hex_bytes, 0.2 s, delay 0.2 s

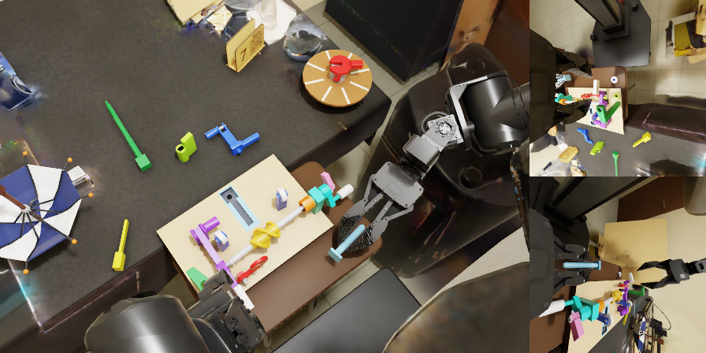R 145 749 215, -64 42 -64, -70 1 71, 12. L -37 675 106, 8 93 35, -57 -25 78, 52. Camera 787, 0 91 42, 100 0 0

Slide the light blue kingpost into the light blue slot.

8CF8EE7F082A752496FFF8008008008008008006DC
